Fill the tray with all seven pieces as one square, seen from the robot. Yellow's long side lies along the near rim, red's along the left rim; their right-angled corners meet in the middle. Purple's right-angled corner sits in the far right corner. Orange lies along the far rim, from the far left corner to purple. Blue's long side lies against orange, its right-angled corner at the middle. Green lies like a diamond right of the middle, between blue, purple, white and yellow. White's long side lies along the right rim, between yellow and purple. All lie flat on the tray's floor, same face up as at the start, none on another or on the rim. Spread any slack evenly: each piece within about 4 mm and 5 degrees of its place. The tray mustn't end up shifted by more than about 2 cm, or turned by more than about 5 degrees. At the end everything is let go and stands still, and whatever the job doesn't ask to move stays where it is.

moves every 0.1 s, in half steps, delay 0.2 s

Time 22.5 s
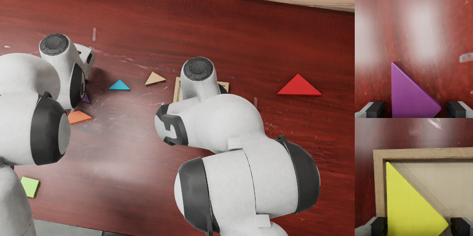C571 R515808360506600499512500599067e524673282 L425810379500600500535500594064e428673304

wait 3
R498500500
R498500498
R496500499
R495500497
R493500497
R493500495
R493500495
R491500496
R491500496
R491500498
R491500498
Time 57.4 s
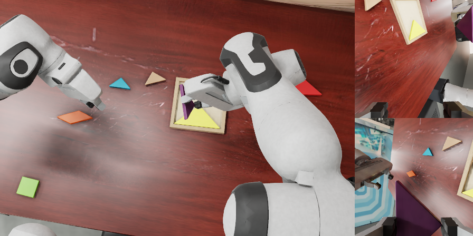C571 R507766352420559489558581511047e541659266 L446771351559567454553426460057e360689279

R561564574507476450500 L433546512525534524500
R560564572511476449500 L435546512525534524500e536456510
R558566569513476449500 L439550511527532524500e536458508
R557568567513476449500 L445552512528532521500
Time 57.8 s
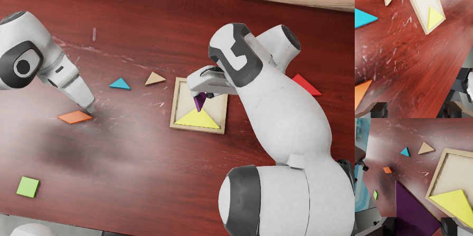C571 R514775361438576483573564524047e540664274 L437778354543579457556439444057e363686280

R552568562515476448500 L451552509528532521500
R549568558517476450500 L458550502528534521500
R544566551519476452500 L465550496530532519500
R539564544521478451500 L468550494530532519500
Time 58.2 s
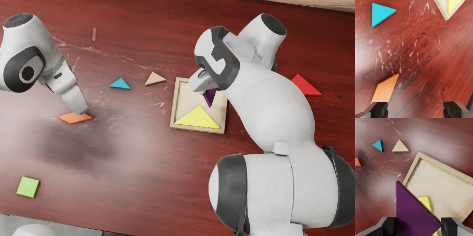C571 R521786369460590483581543539047e537670280 L430785358527590465554455429057e367682282

R536558538524478453500 L474546491530532517500
R530550531524480455500 L475542488528532517500
R524532520518486466500 L481528487521526512500
R521526512515490473500 L483524487518524511500
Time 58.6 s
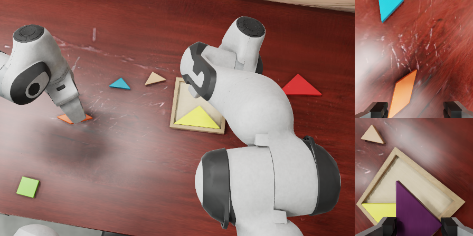C571 R525796374483598490582520554047e532674284 L426792359514596477548473416057e369680282

R520518509512492477500 L484522489518522511500
R522516508510494480500 L486522488518522511500e528470499
R520516507507498484500 L488522488518520511500e529468501
R518516507506500489500 L490520488520520510500
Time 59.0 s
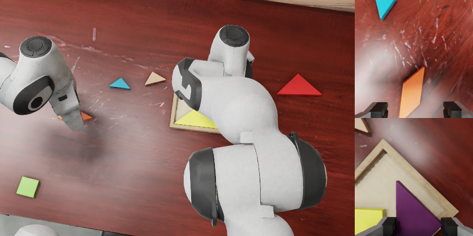C571 R526801376494600497579506561047e528677285 L425796360507599488540486409057e370679283

R516514507504502491500 L490516488521520512500
R516514507502502491500 L489516486512514510500
R515512505502502491500 L491516483505506507500
R514506508503502493500 L491512485
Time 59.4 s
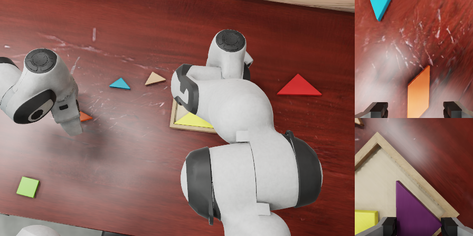C571 R527804376497600499578503562047e527678286 L424799360502600499531498405057e373677283

R512502510503502493500 L492508487
R512498510503504493500 L492506489
R512496510503504493500 L494504489
R512496510503502493500 L494504489
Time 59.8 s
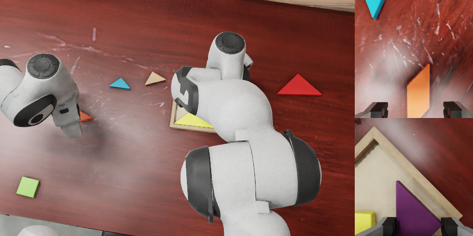C571 R527806376498600499578503562047e527679287 L424800360501600500529500404057e374676284

R512496510503502493500 L494504489
R510496508501502496500 L494504489
R507498507 L496502491
R503498506 L497500494
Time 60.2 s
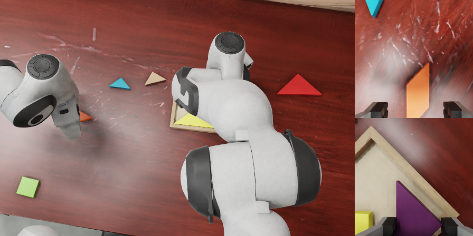C571 R528805376499600500578501562047e527679287 L424801359501600500529500404057e374676284

R501498504
hold
hold
hold
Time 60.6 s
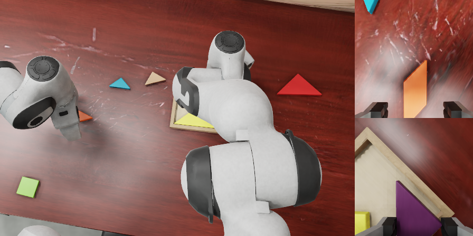C571 R529805377500600500579500561047e527679287 L423801358500600500529500404057e375675283

hold
R500504500
R500504502
R500506502
R501506504
R499506504
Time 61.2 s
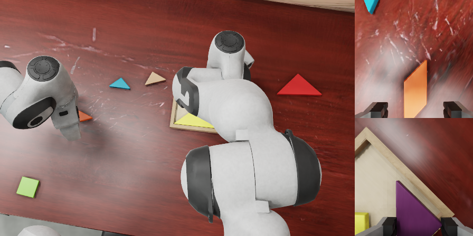C571 R529805377500600500579500561047e527679287 L423801358499600500529500404057e375675283

R499508504
R501508504
R500510502
R500510502
